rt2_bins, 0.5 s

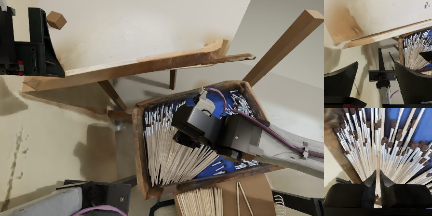R 203 147 48, 31 37 -88, -19 -88 -43, 8. L 274 444 320, 48 -1 -88, -1 -100 0, 87. Camera 111 176 577, 34 5 -94, 6 -100 -3

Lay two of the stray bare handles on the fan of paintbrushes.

0 130 131 121 128 129 128 255 128 128 128 128 128 128 0
